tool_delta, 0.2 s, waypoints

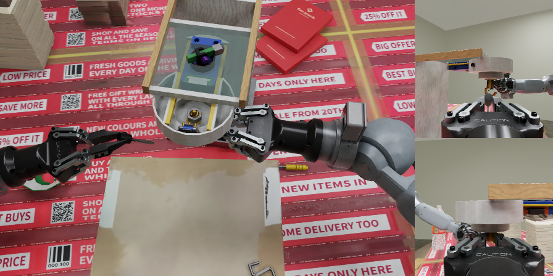R -16 595 383, -99 -6 14, 14 0 99, 15. L -138 623 371, 97 -17 19, 19 1 -98, 14. Camera 840, 0 86 51, 100 0 0

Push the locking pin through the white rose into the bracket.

R500515499500500500485 L500500500500500500486
